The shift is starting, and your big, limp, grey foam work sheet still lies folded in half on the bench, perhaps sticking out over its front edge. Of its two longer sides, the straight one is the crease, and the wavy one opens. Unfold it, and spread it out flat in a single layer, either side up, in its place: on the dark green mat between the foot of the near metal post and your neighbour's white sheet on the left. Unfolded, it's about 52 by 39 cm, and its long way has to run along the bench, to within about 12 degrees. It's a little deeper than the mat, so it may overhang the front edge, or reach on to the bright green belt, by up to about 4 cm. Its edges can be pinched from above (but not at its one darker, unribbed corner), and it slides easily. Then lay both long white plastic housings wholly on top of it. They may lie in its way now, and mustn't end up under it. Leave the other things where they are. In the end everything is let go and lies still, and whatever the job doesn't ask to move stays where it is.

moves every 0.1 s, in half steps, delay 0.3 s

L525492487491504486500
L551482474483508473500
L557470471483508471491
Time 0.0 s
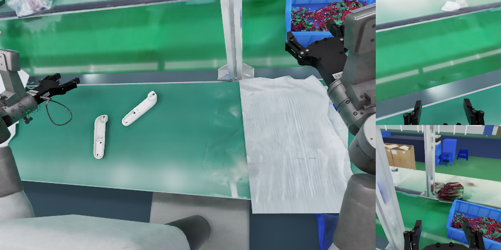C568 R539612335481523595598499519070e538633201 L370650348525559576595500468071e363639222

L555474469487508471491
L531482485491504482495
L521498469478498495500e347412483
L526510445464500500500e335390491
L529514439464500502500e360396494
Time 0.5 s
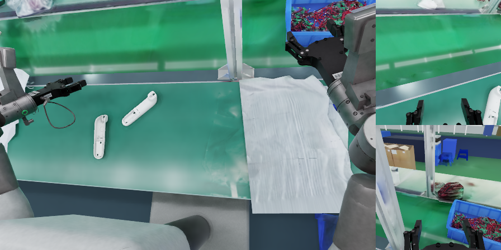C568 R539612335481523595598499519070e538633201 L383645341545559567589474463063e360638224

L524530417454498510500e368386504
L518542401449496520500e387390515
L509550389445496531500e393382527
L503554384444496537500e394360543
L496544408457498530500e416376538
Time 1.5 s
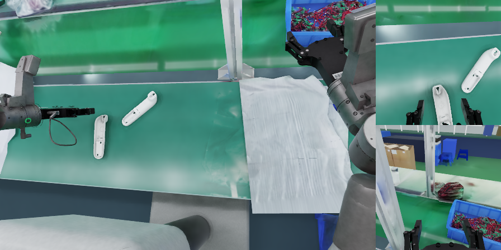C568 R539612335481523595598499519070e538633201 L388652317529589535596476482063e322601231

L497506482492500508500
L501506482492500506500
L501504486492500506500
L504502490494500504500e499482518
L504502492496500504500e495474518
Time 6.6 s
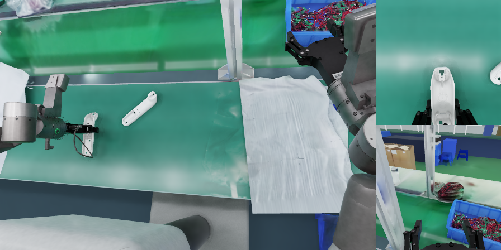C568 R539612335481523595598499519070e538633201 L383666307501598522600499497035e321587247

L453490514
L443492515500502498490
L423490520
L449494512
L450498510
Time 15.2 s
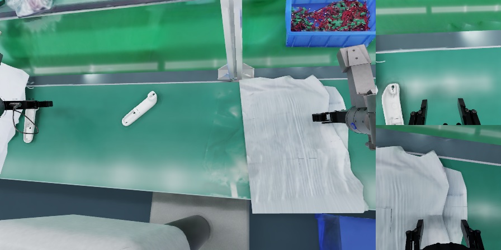C568 R560665305500594534600499503064e577569211 L346655329511591540599493489051e316567231

R498516502
R498514502
R498508500500500502460
R498504498500500502460
R502502498500502500460
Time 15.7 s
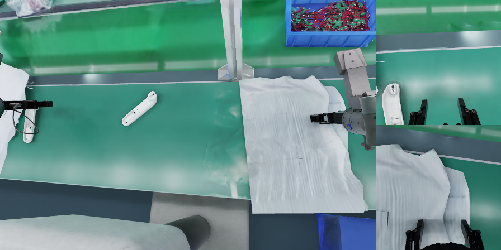C568 R560668306500594534600499503064e577571213 L346655329511591540599493489051e316567231

R502502498498502500469
R500502498498500500481
R500500502
hold
hold
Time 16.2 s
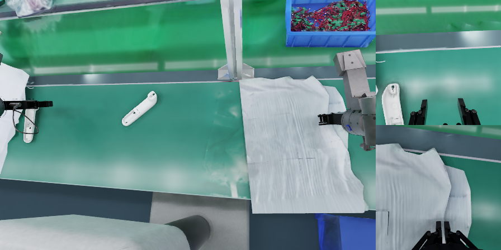C568 R560669305499594533600500503002e577572213 L346655329511591540599493489051e316567231

hold
hold
hold
hold
hold
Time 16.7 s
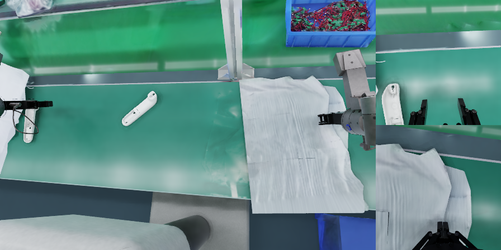C568 R560669305499594533600500503000e577572213 L346655329511591540599493489051e316567231

R500488502500500500520
R500476504500500500520
R505478524502500500535
R508486536502500500523
R503494530502500500513
R501502526500500500518
R503508524500500500517
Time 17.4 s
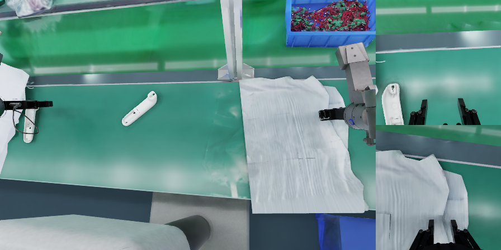C568 R561666308499594533600500503033e577573214 L346655329511591540599493489051e316567231

R503506524502500500510
R503504514
R500508506
R500512502
R498516498
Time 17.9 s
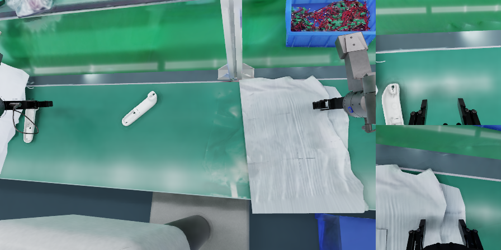C568 R562667314499594533600500503056e576578218 L346655329511591540599493489051e316567231

R498520496
R500516496
R500510496498500500460
R500504496498500500460
R500504496498500500460
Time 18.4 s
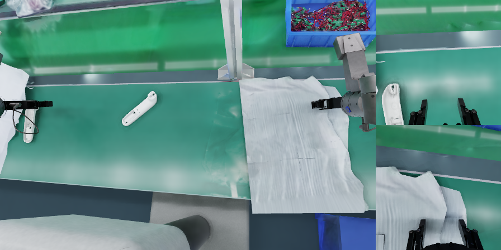C568 R562669315499594534600500503056e576580219 L346655329511591540599493489051e316567231

R500502498500500500477
R500502498500500500491
R500502498500500500493
R500502498500500500493
R500500498500500500493
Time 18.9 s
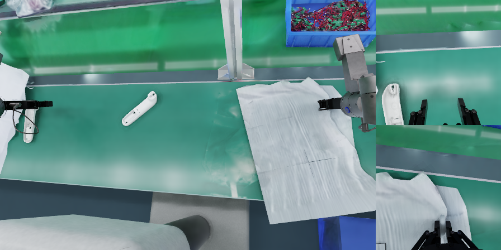C568 R562670315499594534600500503009e576580219 L346655329511591540599493489051e316567231

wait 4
R491458488500510498493
R483416479502520496493
R459400490504514494493
R442408499504508496493
R456444506
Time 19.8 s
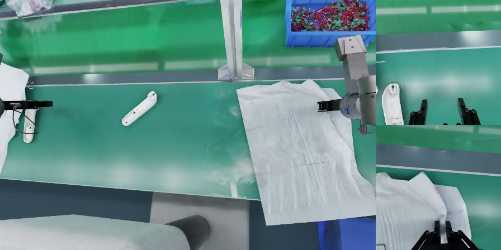C568 R560665312502595532600499496008e576578218 L346655329511591540599493489051e316567231

R486478509
R500496502
hold
hold
hold
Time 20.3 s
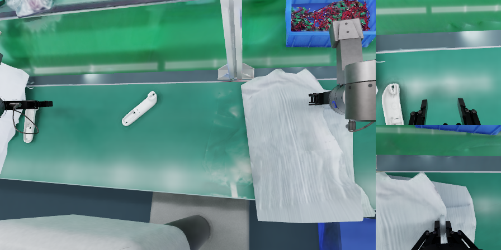C568 R553651311506594534600497491008e577575216 L346655329511591540599493489051e316567231

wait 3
R472486501
R446474500500504500493
R428468503
R426478505
R422486506502500502493
R420490502
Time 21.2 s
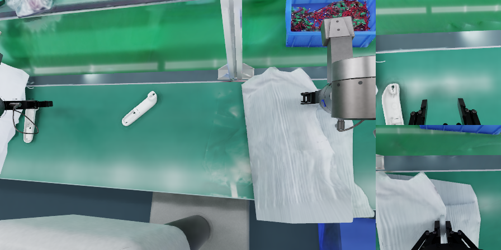C568 R546648311507594533599496488008e576577218 L346655329511591540599493489051e316567231

R422502500500500504493
R422512500502502506493
R428516497
R452512496
R464512500500502502493
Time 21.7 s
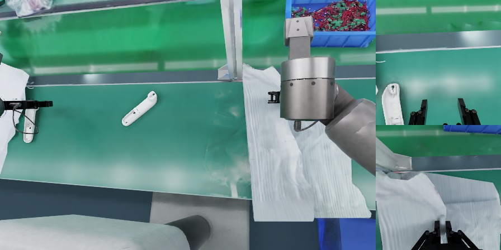C568 R528645311507594534599498486008e575585227 L346655329511591540599493489051e316567231

R468514501
R468514499500502502493
R474512501
R480510501
R484510499
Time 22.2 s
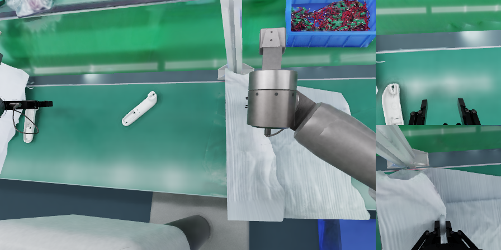C568 R517649311505594535599501483008e573588235 L346655329511591540599493489051e316567231

R486508501500502500493
R486508499
R486506501
R486508501502500500493
R492506500
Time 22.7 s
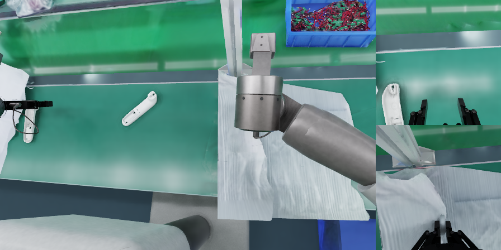C568 R513652311505594535598501482008e571588238 L346655329511591540599493489051e316567231

R494504496
R498502496
R498504498
R498504498
R498504498
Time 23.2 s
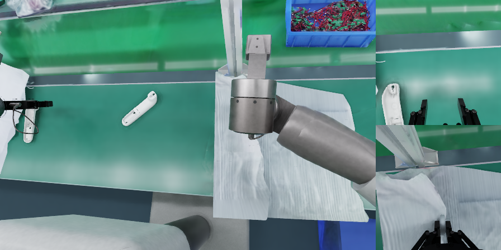C568 R511652311505593536598501482008e571588240 L346655329511591540599493489051e316567231

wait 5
R500500500500500500531
R500500500500500500531
R500500500500500500523
R500500500500500500505
hold
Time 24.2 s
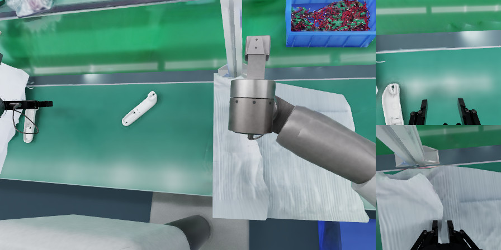C568 R511653311505593536598501482024e571589240 L346655329511591540599493489051e316567231

hold
hold
R470506501502500506500
R440510503505498512500
R424514499505496514500
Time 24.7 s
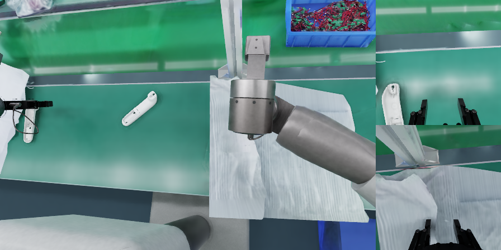C568 R511653311505593536598501482038e571589240 L346655329511591540599493489051e316567231

R454508498504498508500
R454506498504496508500e493498518
R438504503507494512500e489500525
R424500505507492514500
R424498503507492516500
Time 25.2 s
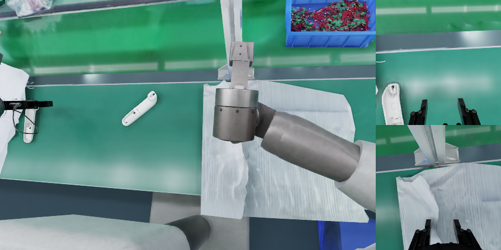C568 R499655311498592539598510483038e568593244 L346655329511591540599493489051e316567231

R424498501507492518500
R426498499507490518500
R424500499507488516500
R424504499505486516500
R430504501503486516500e483508519
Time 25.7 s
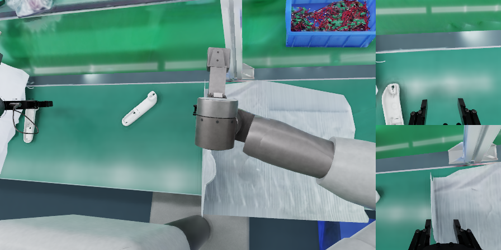C568 R480655313483588545597524490038e564596250 L346655329511591540599493489051e316567231

R458504500502492510500e491500514
R468500503504494508500
R466500504502494508500
R466500504502494508500
R472500501502494506500
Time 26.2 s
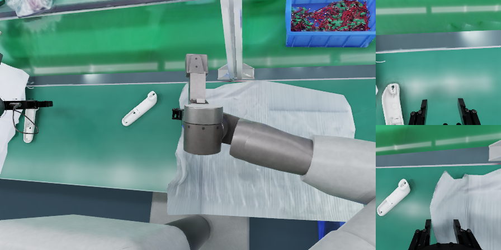C568 R464656313468583545593536501038e560599254 L346655329511591540599493489051e316567231

R478502499500496504500
R482502501500496504500
R484500501502496504500
R486500501
R484502499500498504500
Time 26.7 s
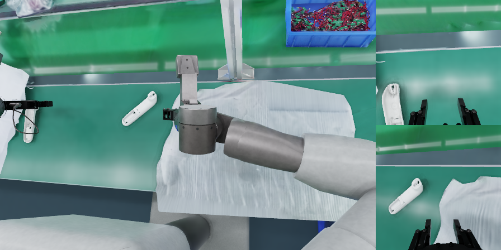C568 R457656313461580545591541506038e558601256 L346655329511591540599493489051e316567231

R484502501500498504500
R492502500
R496498500
hold
hold
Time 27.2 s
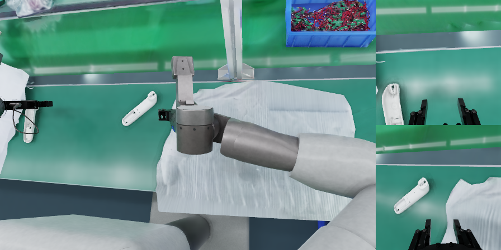C568 R454656314458579545590543508038e557602257 L346655329511591540599493489051e316567231

R492496506506484500500
R485494513510468498500
R491494518512466493500
R489492521512468493500
R487492519512468495506
R485490519512466495506
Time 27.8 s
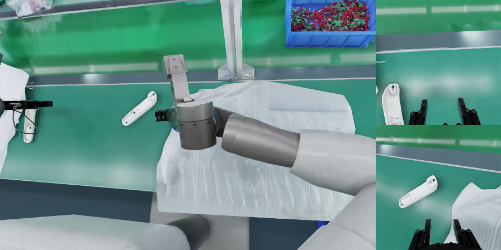C568 R451656314452577541588542524038e557600258 L346655329511591540599493489051e316567231

R487492519512466493505
R487490521512466495500
R485492517510466496500e487496517
R487492519512466493500e485496519
R483492517512466495500
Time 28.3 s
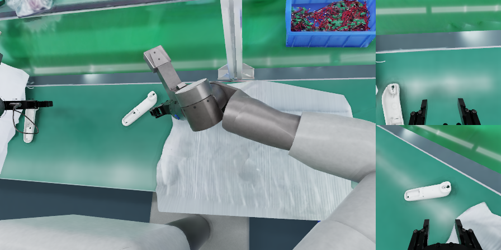C568 R447654318443576531576534555044e556596262 L346655329511591540599493489051e316567231

R485494517512466495500
R487494517510466496505
R487494517510466494505
R487494517512466493505
R485496515512466495500
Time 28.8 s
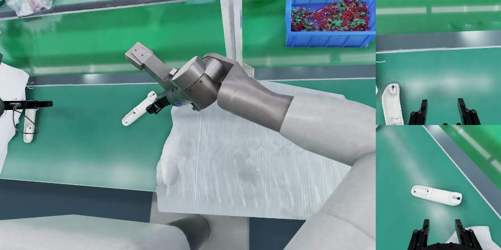C568 R442653320438576519554524580045e552593267 L346655329511591540599493489051e316567231

R487498515512466495500
R489498515512466493500
R489498515512466493500
R487498515512466495500e467484526
R487500513512466495500e465488524
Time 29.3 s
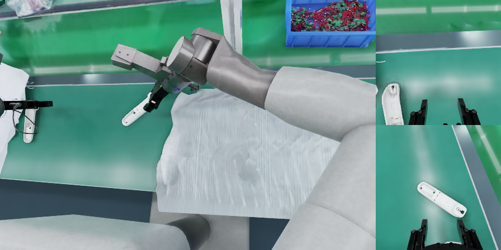C568 R438653323437578506526514596050e546586275 L346655329511591540599493489051e316567231

R486500511510466496500
R486500511510466494505
R489500513512466493505
R486500511512464495500
R488502511512466493500
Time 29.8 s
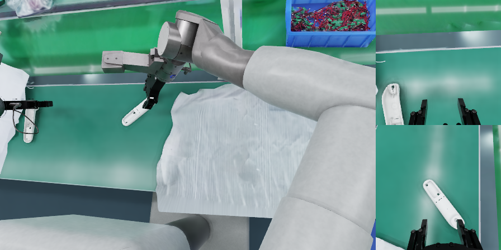C568 R435653325441580493494504600051e537581281 L346655329511591540599493489051e316567231

R492500508506482496500
R492500508506482498500
R492502508508472496500
R492500506506480496500
R490500508508480498500
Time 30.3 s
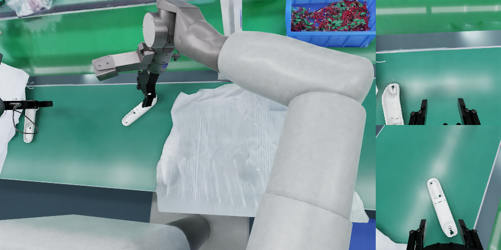C568 R432654326447583484467497594054e526578286 L346655329511591540599493489051e316567231

R492502508510470496500
R490500506506478496500
R494498506502494498500
R502498504
hold
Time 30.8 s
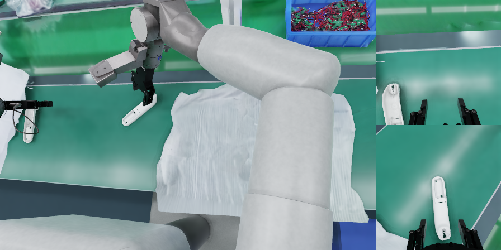C568 R430655327454586478446493584054e518577288 L346655329511591540599493489051e316567231

hold
R485520489500496500500
R471540475500492500500
R464548468498490500500
R477532479498494500500
R490530492
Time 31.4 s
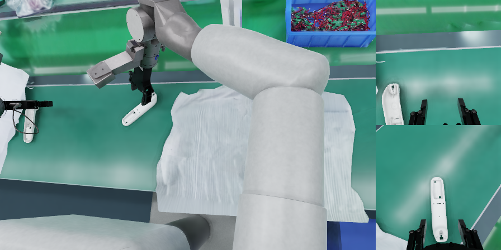C568 R428657327455587478443492582054e515578289 L346655329511591540599493489051e316567231

R494532496
R496532494500498498500
R496524496
R496518498
R498518498
